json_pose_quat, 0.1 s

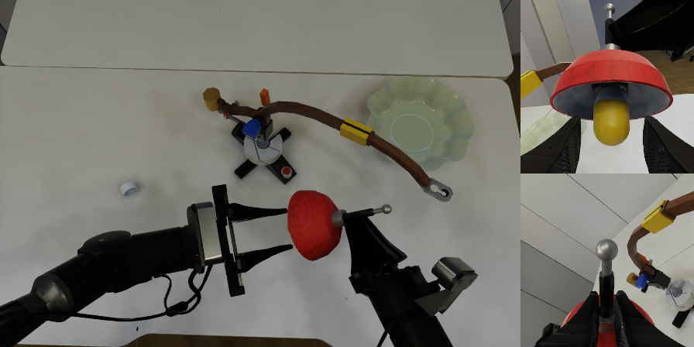R 266 -127 323, 89 45 -9, 22 -58 -78, 8. L 264 -29 280, 29 -95 -8, -94 -26 -24, 39. Camera 106 -16 863, 38 3 -93, 9 -100 0
{"right": {"position": [0.266, -0.127, 0.323], "rotation": [0.428, -0.719, 0.161, -0.524], "gripper": 0.008}, "left": {"position": [0.264, -0.029, 0.280], "rotation": [0.337, 0.533, -0.505, 0.590], "gripper": 0.039}}

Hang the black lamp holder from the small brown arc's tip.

{"right": {"position": [0.264, -0.139, 0.327], "rotation": [0.422, -0.708, 0.166, -0.542], "gripper": 0.000}, "left": {"position": [0.255, -0.006, 0.281], "rotation": [0.336, 0.534, -0.505, 0.589], "gripper": 0.040}}
